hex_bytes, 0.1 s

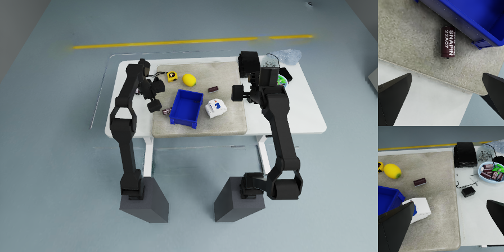R 254 642 548, -1 64 77, 100 1 1, 86. L -177 814 613, 24 97 6, 38 -3 -93, 85. Camera 920, -1 86 50, 100 1 0

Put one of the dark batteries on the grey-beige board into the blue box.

80080080080080080000081580283C8008008084F3
